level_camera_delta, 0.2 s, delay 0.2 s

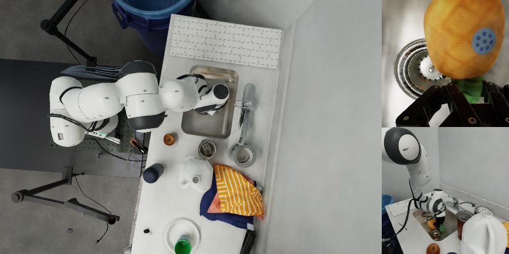R 120 1264 208, 0 100 0, 99 0 16, 35. Camera 1131, -1 100 6, 100 1 0

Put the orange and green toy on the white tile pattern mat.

R495453500500500500465
